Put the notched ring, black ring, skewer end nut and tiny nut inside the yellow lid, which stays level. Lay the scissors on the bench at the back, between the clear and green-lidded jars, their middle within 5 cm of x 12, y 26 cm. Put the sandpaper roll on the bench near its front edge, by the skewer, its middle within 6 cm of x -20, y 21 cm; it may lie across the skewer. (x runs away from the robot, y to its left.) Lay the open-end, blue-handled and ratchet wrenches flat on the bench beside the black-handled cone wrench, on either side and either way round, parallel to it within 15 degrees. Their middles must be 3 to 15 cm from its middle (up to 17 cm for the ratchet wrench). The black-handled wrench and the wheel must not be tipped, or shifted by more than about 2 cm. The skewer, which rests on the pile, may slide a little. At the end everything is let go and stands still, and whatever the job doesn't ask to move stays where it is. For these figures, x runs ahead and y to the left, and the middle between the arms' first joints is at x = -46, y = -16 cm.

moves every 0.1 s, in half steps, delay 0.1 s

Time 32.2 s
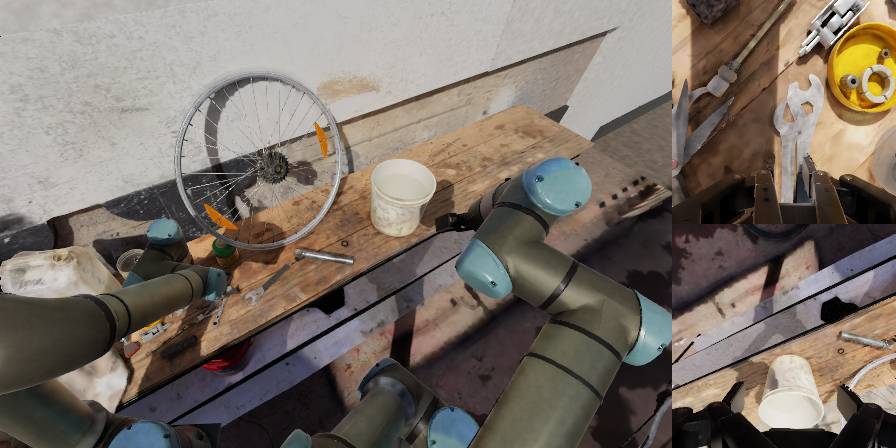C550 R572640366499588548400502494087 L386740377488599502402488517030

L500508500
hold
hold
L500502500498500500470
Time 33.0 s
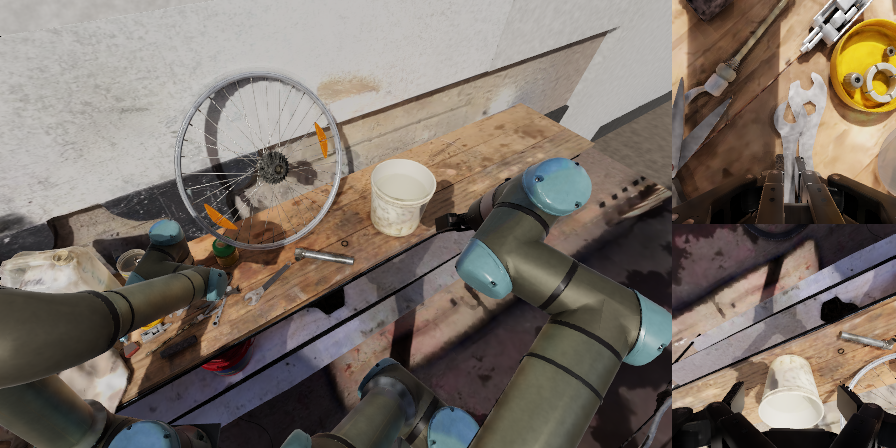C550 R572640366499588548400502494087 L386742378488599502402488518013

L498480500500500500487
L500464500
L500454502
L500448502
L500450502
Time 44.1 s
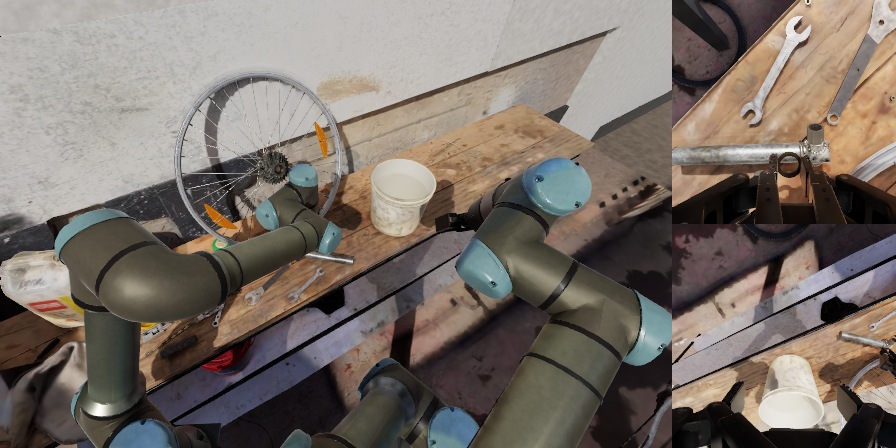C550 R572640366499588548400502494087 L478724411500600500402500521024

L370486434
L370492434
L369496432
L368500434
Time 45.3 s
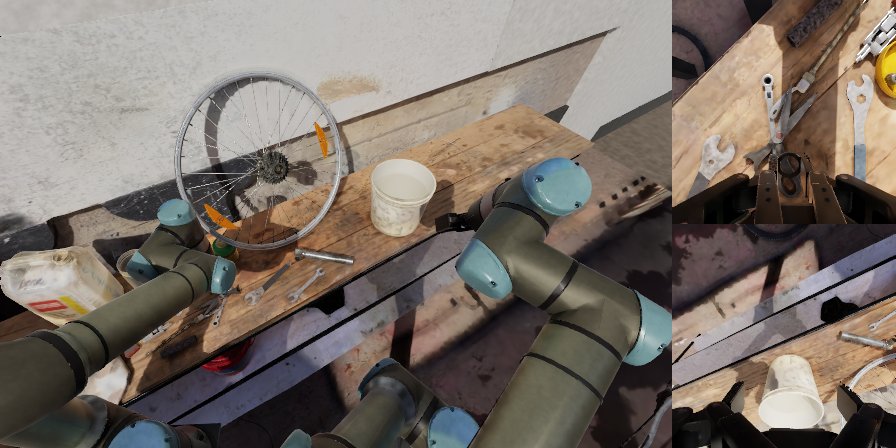C550 R572640366499588548400502494087 L407722374500600500402500521024

L368500434
L369500432
L371500430
L380512437
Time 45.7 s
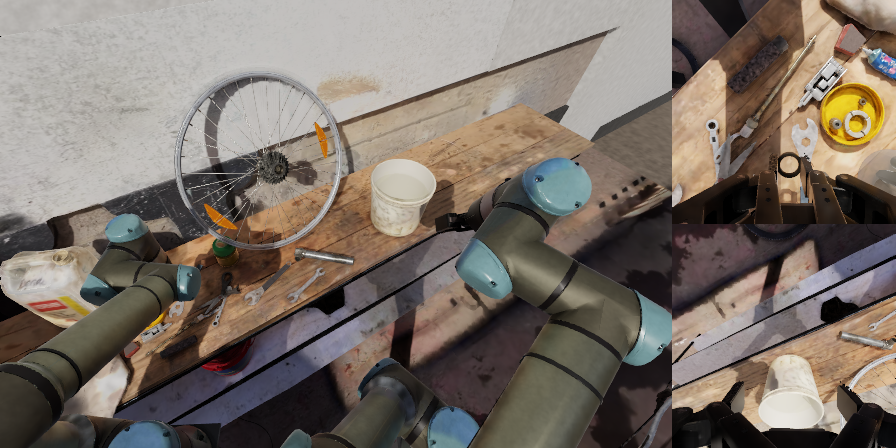C550 R572640366499588548400502494087 L383722362500600500402500521024

L389522441
L420548459
L444564469
L476570488
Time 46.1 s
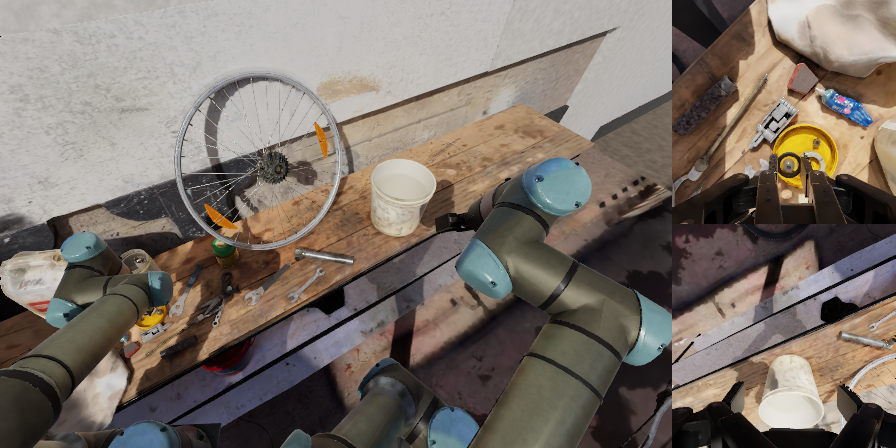C550 R572640366499588548400502494087 L365727352500600500402500521024

L489560495
L498544500
L498532500
L500514500
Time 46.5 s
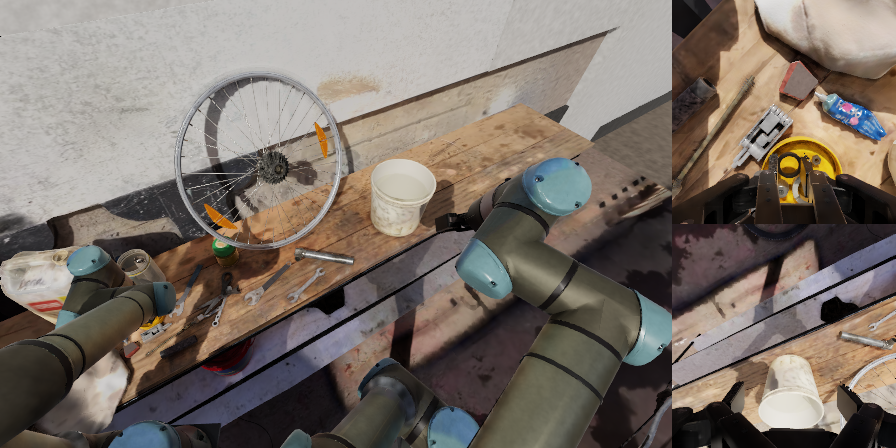C550 R572640366499588548400502494087 L363737351500600500402500521024

L500506500
hold
hold
L500502500500500500514
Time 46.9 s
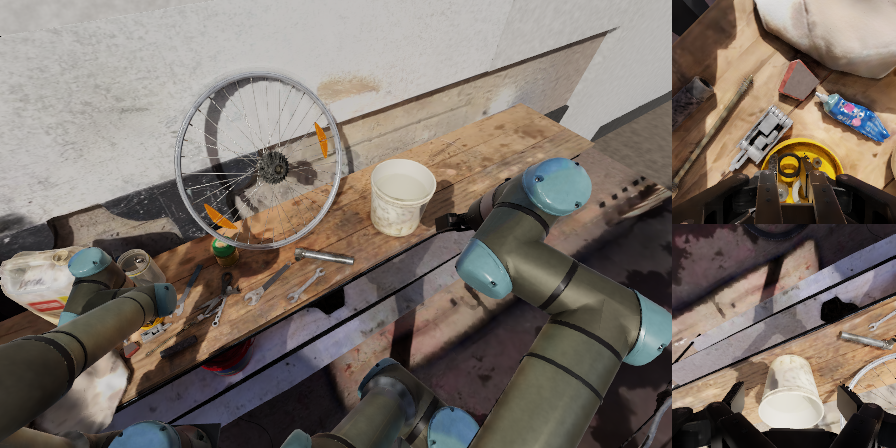C550 R572640366499588548400502494087 L363738351500600500402500521024

L500502500500500500508
L500470500500500500508
L500440500
L511398521
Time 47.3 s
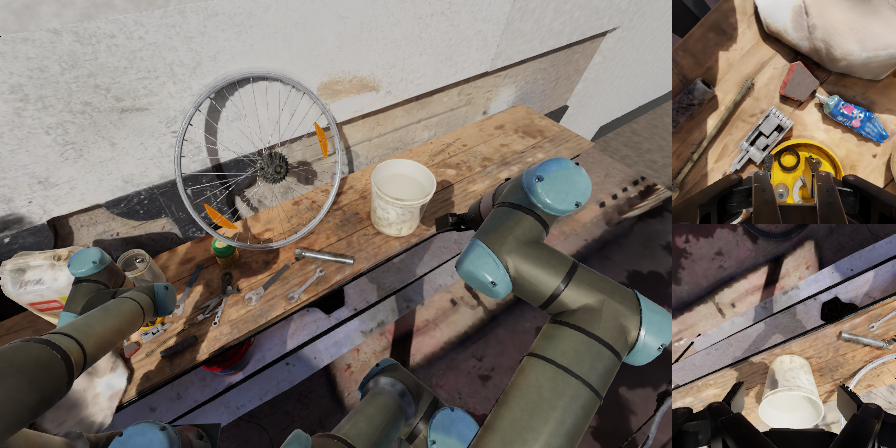C550 R572640366499588548400502494087 L363735350500600500402500521033

L521386538500498500500
L547414582
L565456609500496500500
L580496632
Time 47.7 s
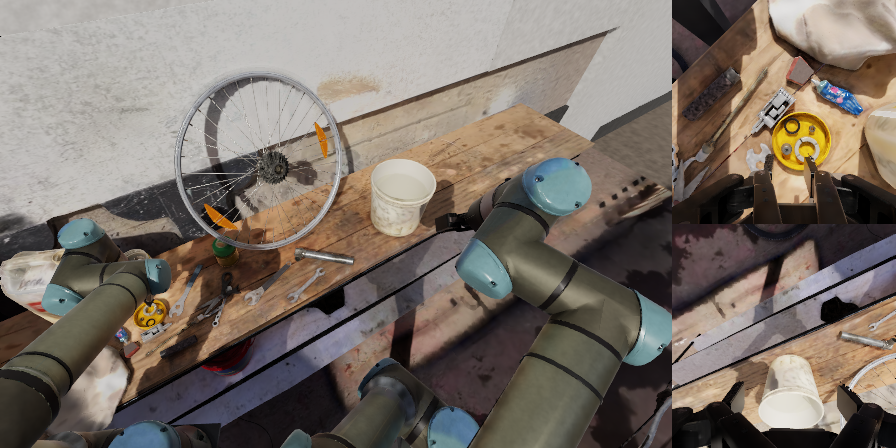C550 R572640366499588548400502494087 L368718359500600500402500520032

L578502631
L562536604500498500500
L544560577
L522572536
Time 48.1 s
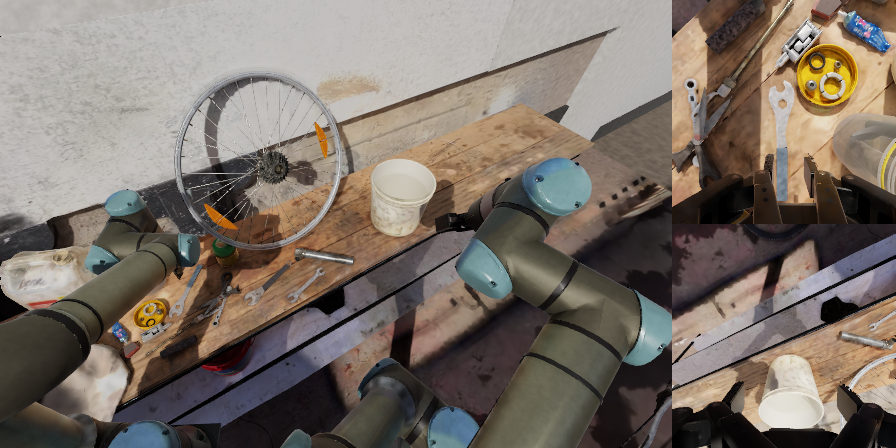C550 R572640366499588548400502494087 L381721381500600500402500519032

L511562515
L502536500
L500518500
hold
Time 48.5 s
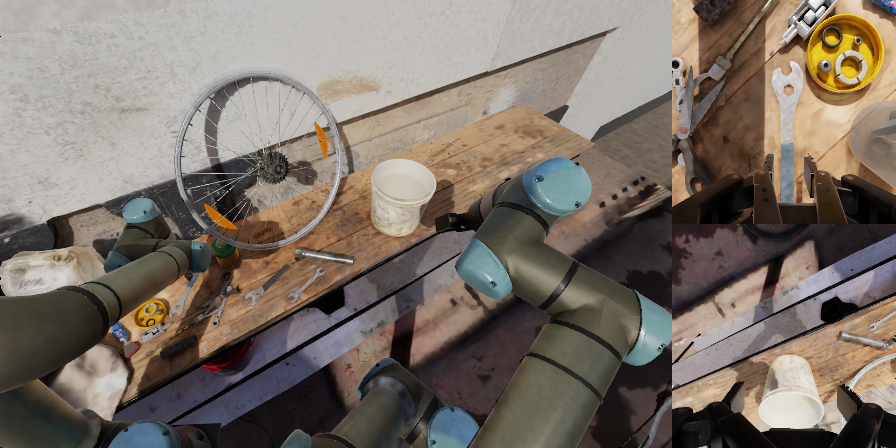C550 R572640366499588548400502494087 L383730384500600500402500519032

hold
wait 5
L500520500
L500542500
L499556498
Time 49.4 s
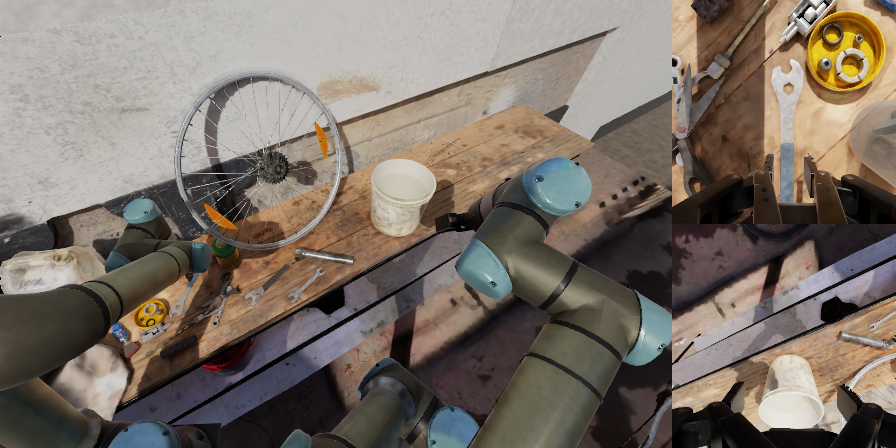C550 R572640366499588548400502494087 L383732384500600500402500519032

L499552498
L499538498
L500530498
L500516498
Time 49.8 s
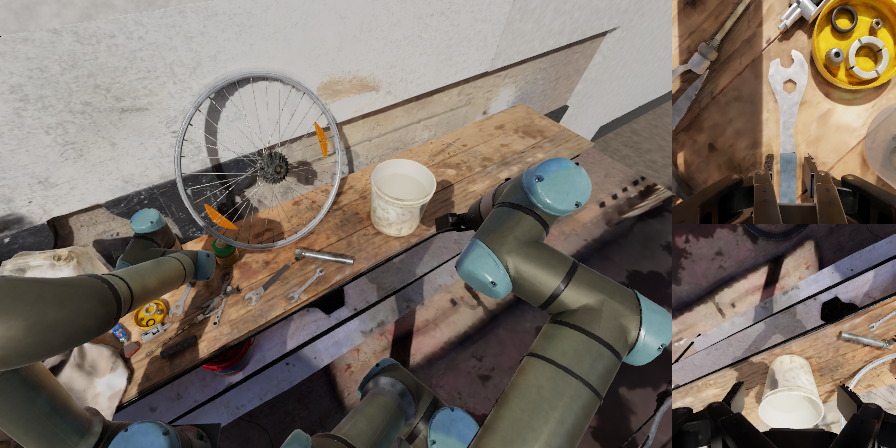C550 R572640366499588548400502494087 L382741384500600500402500519032

L500508498
hold
hold
L500500498500498500468
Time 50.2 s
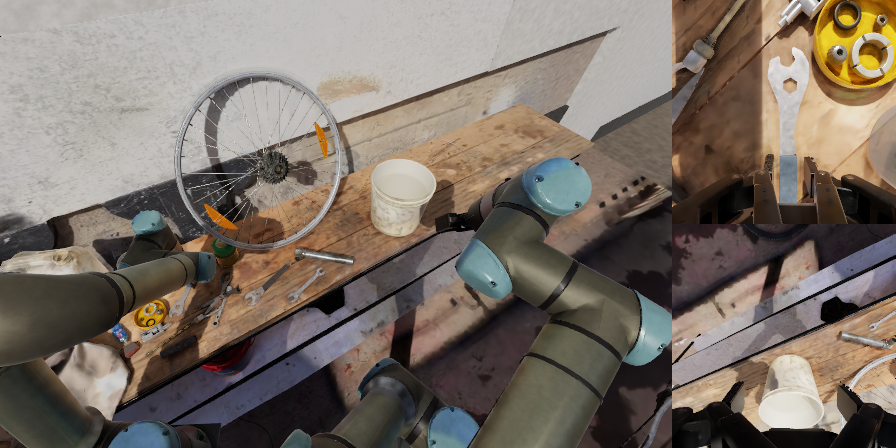C550 R572640366499588548400502494087 L382742384500600500402500519032

L500500498500500500468
L500500500500500500470
L500500500500500500482
L500490500500498500482
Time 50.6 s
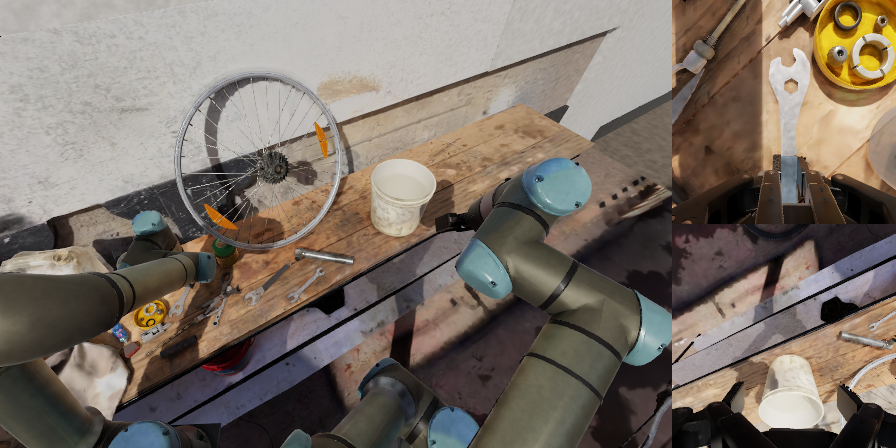C550 R572640366499588548400502494087 L382742384500600500402500518018

L500480500500498500482
L500462500
L500454502
L500448502
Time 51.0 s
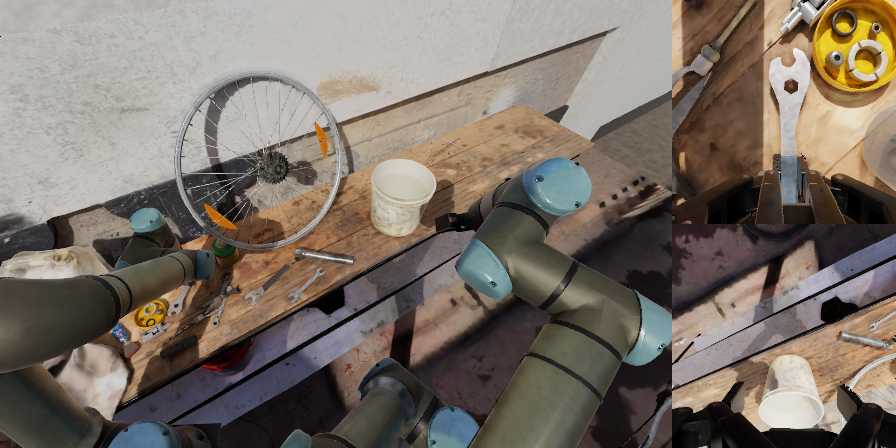C550 R572640366499588548400502494087 L382738384500600500402500518018

L500450502
L500468500
L500484500
hold
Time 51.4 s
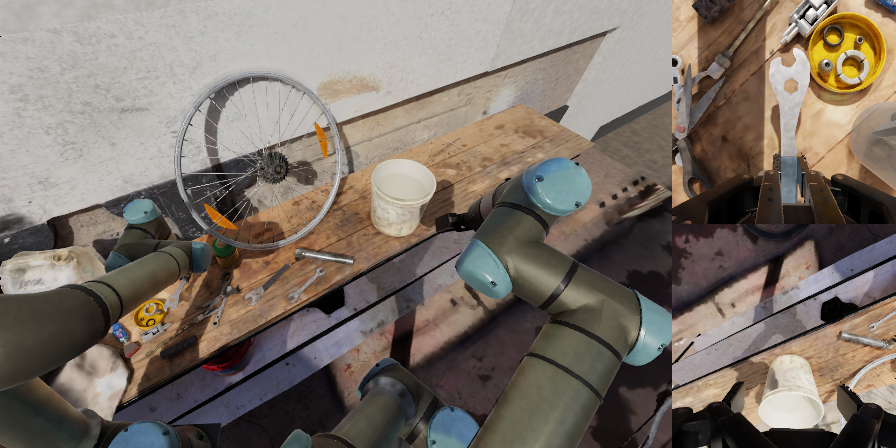C550 R572640366499588548400502494087 L382731384500600500402500518018

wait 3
L525496490500504500490
L550492482500510500490
L591486465500516500490
L610480458500518500490
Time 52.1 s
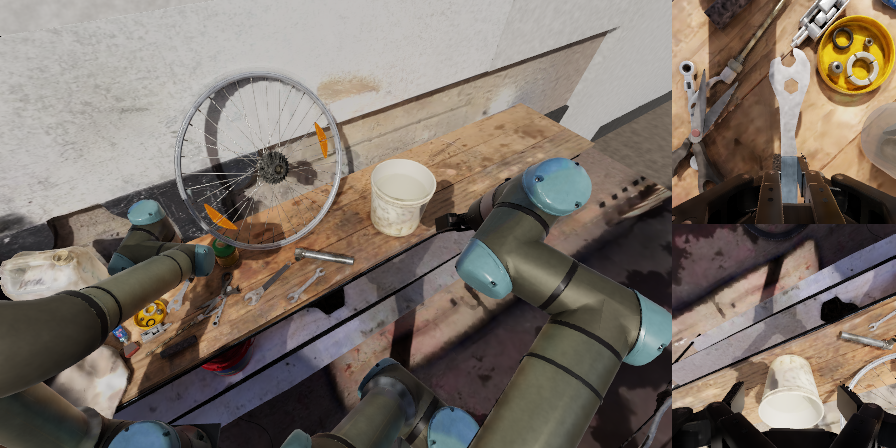C550 R572640366499588548400502494087 L388730382500600500402500521018

L628478450500520500490
L630478450500522500490
L635480456500522500490
L635480464500522500490
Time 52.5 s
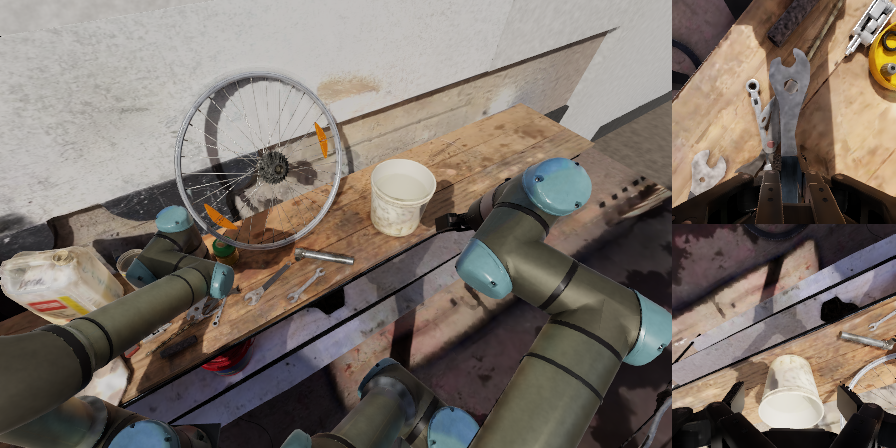C550 R572640366499588548400502494087 L410726373500600500406500533018

L636484491500522502490
L637490514500522502490
L635494546500522500490
L629500559500522500490
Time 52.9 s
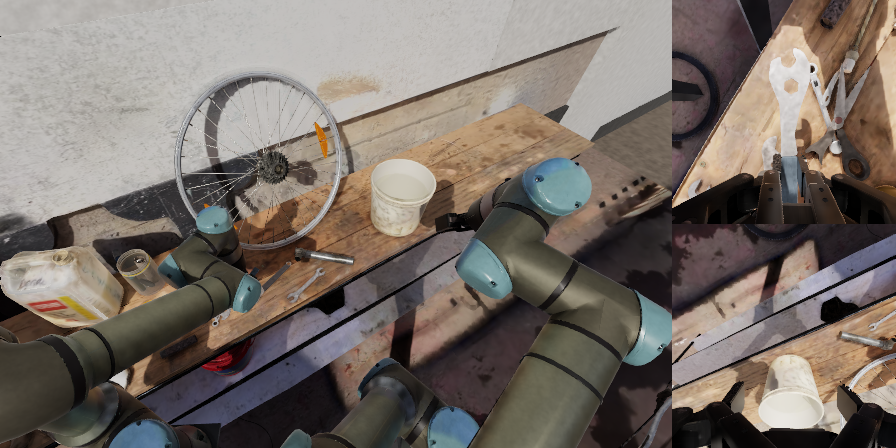C550 R572640366499588548400502494087 L435723373500600500411500546018

L625502569500522500490
L624504566500522500490
L607522558500520500490
L593542550498518500490
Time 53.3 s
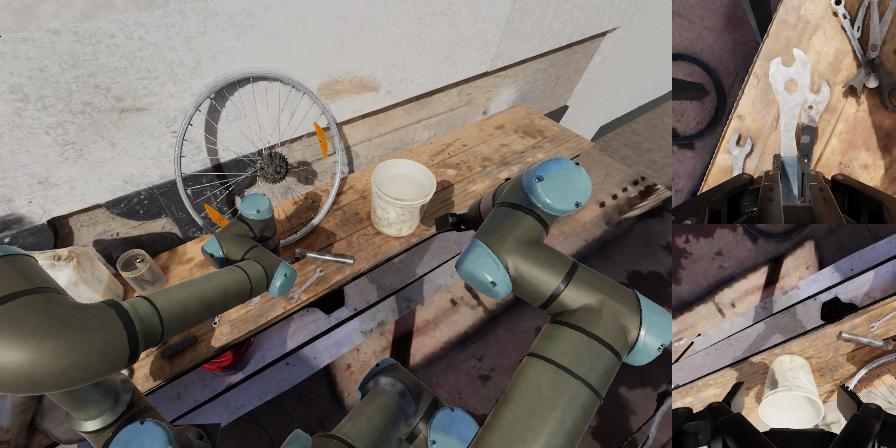C550 R572640366499588548400502494087 L457724384500600500418500557018

L558564531498512500490
L536570519500506500490
L513566505
L506556501
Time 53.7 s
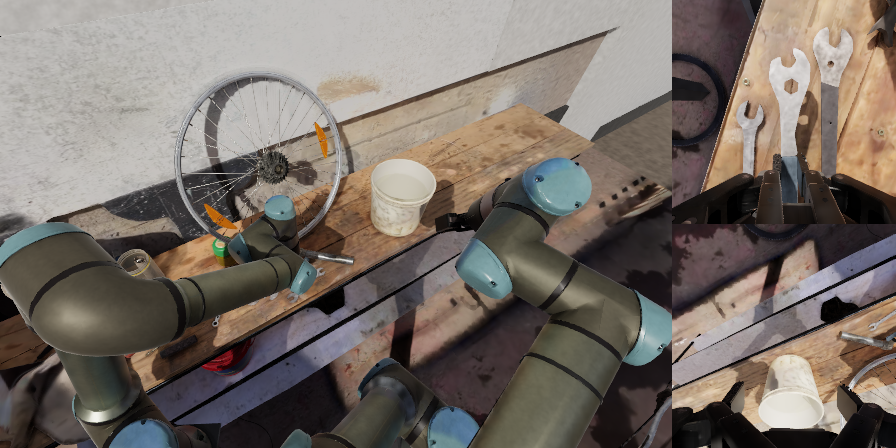C550 R572640366499588548400502494087 L468735390500600500422500563018

L500532500
L500516500
L500504500
hold
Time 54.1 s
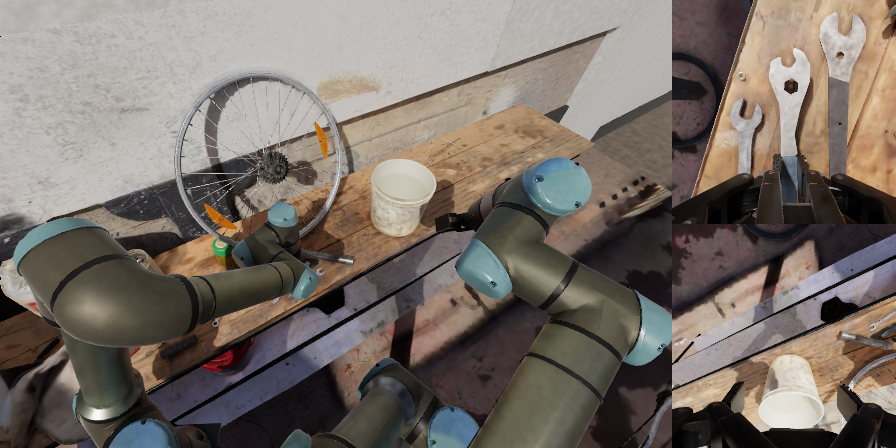C550 R572640366499588548400502494087 L468739390500600500422500563018

hold
L500512500
L500522500
L500518498
L500508498
hold
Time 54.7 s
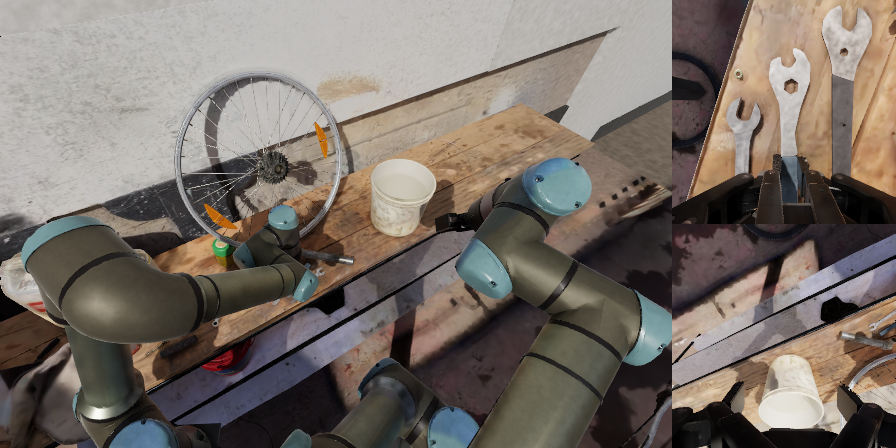C550 R572640366499588548400502494087 L468742390500600500422500563018

hold
hold
L500500500500500500514
L500500500500500500510
L500470500500500500510
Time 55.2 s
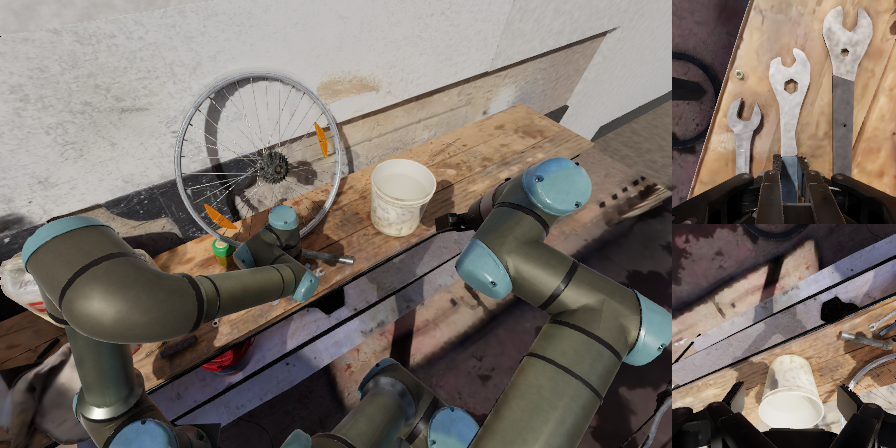C550 R572640366499588548400502494087 L468742390500600500422500563022

L498442500
L475408494
L448398485
L405426470500498500500
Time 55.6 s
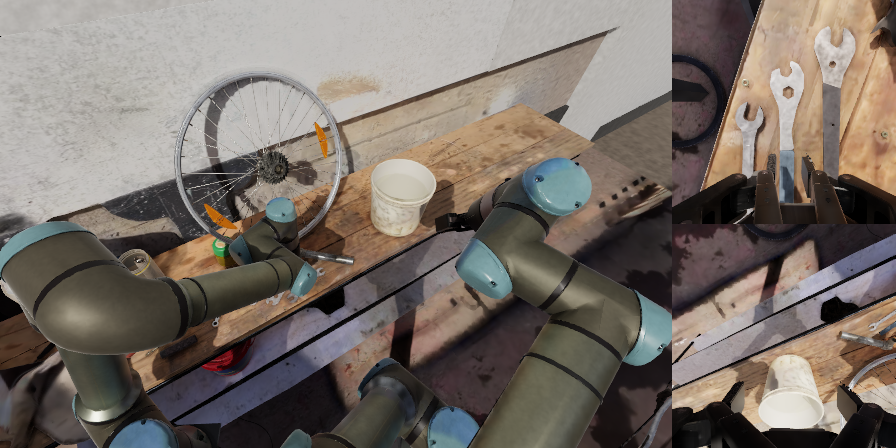C550 R572640366499588548400502494087 L466731389500600500422500563028

L376464459
L358498450500496500500
L359498452
L361504453500496500500
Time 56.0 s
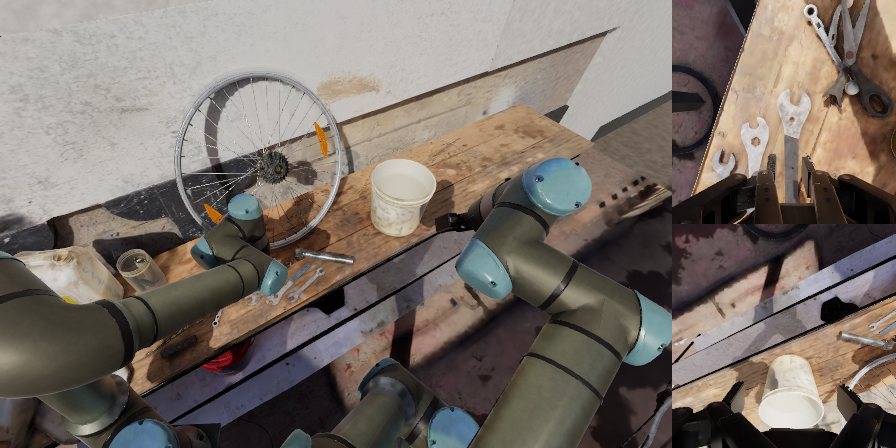C550 R572640366499588548400502494087 L441725380500600500421500561028

L363506455
L380512459
L393514465500498500500
L424516475
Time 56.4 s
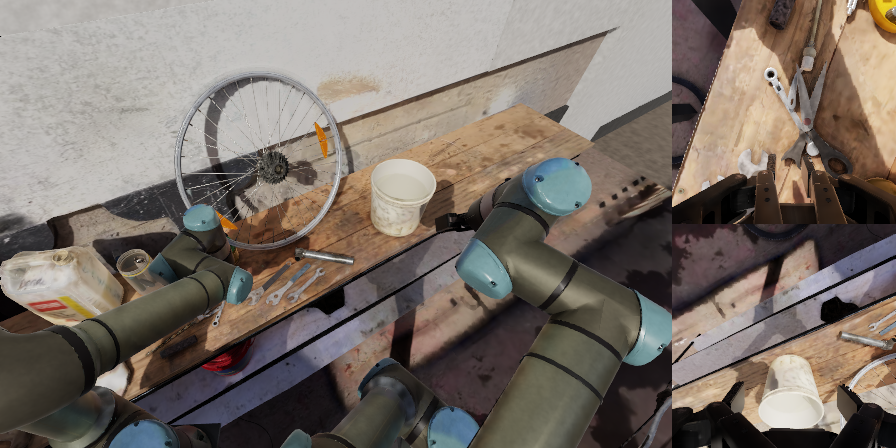C550 R572640366499588548400502494087 L421726374500600499420500561028

L439514480
L471508491
L486502497
hold
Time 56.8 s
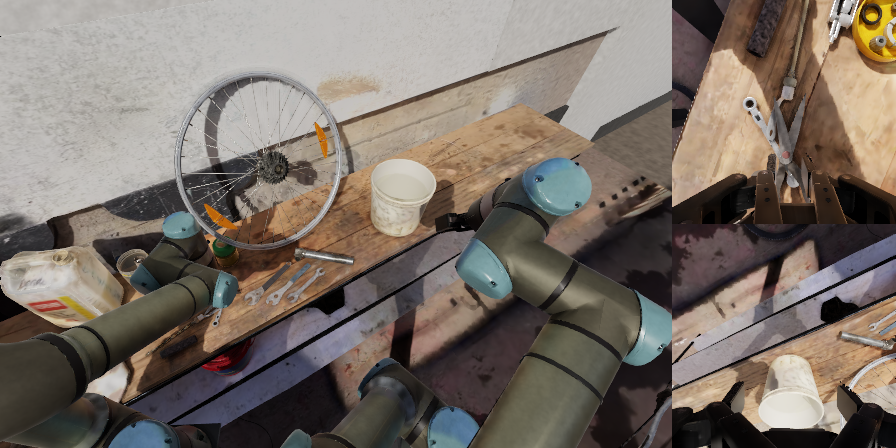C550 R572640366499588548400502494087 L411728370500600499420500560028

hold
L500520498500500498512
L500540494500500498512
L500554494500500500511
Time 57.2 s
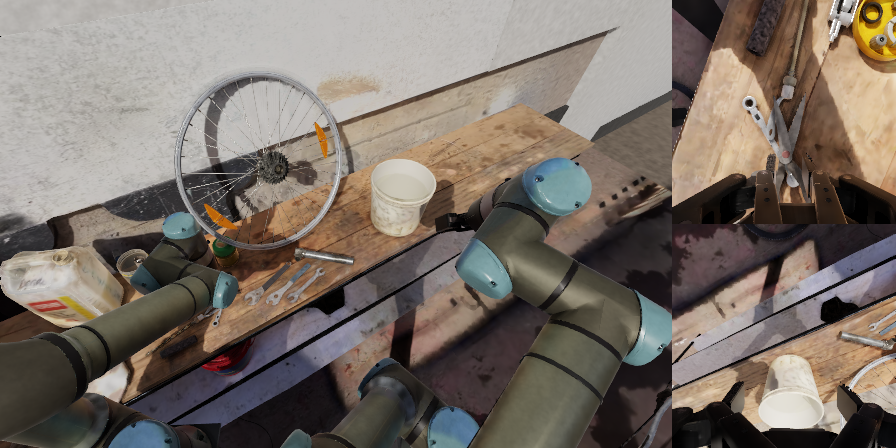C550 R572640366499588548400502494087 L411730370500600500420500560034

L499550496
L500540500
L500532498
L500516500
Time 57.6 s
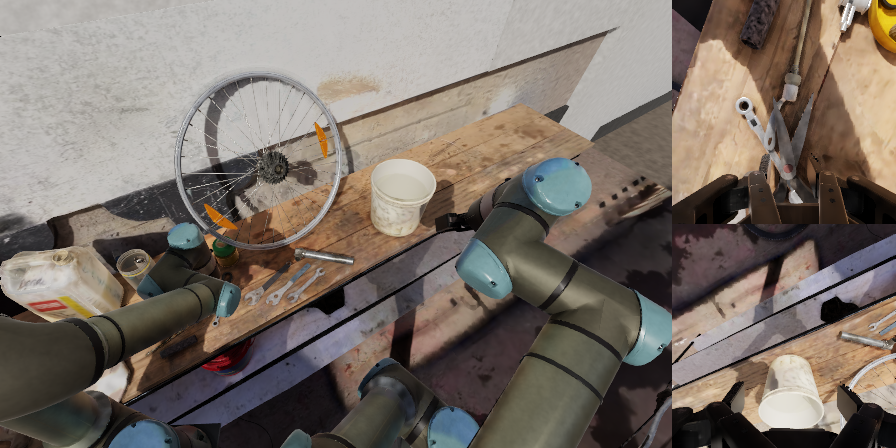C550 R572640366499588548400502494087 L411738370500600500420500560040

L500508498
hold
hold
L500502500500500500460
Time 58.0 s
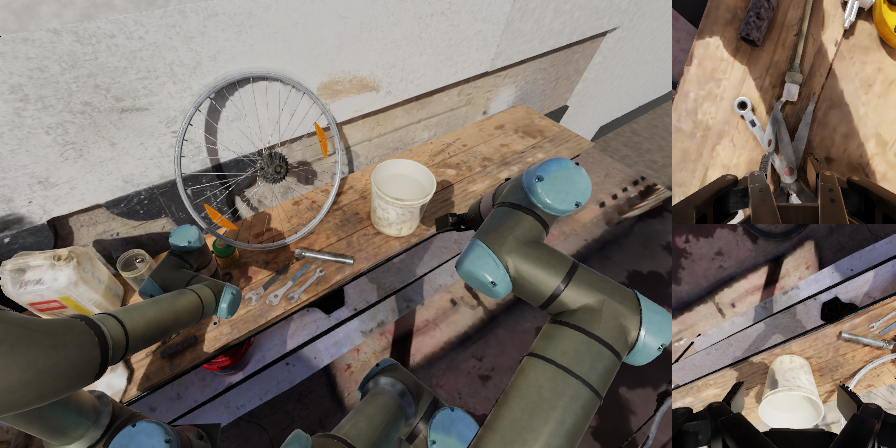C550 R572640366499588548400502494087 L411739370500600500420500560040

L500502500500500500460
L500502500500500500462
L499500498500500500479
L499490498500500500480
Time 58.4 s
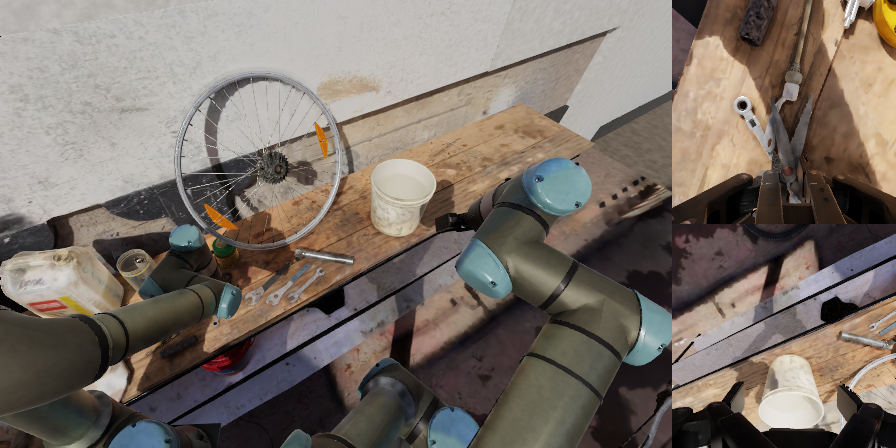C550 R572640366499588548400502494087 L411739370500600500420500560019

L499480498500500500481
L500464500500500500481
L501454502
L501450502
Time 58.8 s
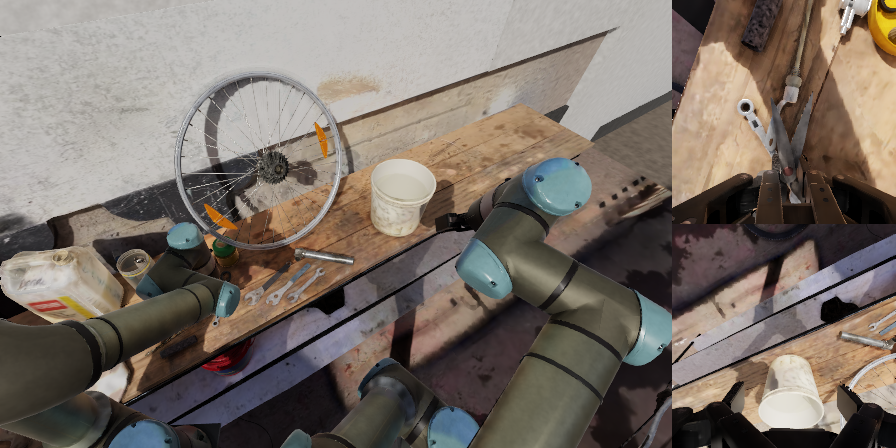C550 R572640366499588548400502494087 L411736369500600500420500560019

L500450502
L500468502
L500484502
hold
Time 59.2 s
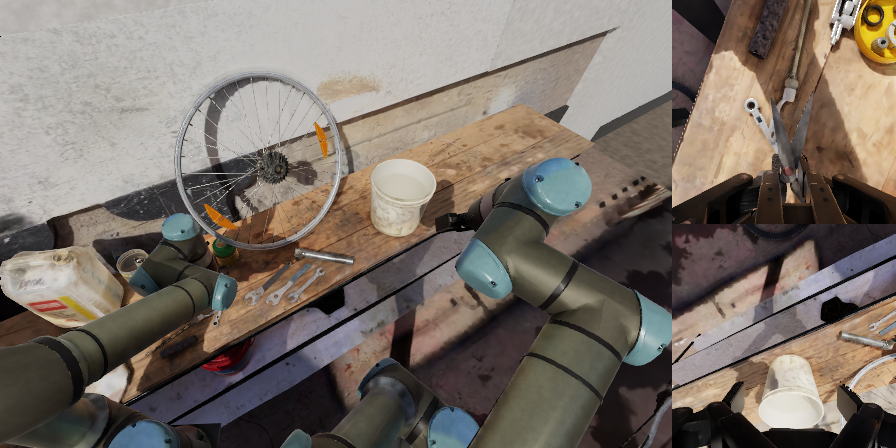C550 R572640366499588548400502494087 L411728369500600500420500560019

hold
L473496501502492499490
L446494503502486499490
L404488503507478498490
L386488502507474496490
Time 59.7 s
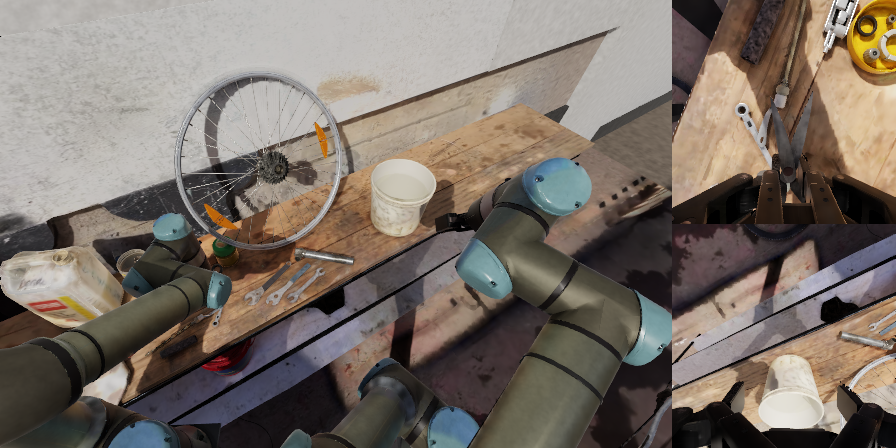C550 R572640366499588548400502494087 L405728370500600501417500555019

L377486529510470494490
L382488551510468494490
L422492596509468496490
L458496617509468496490
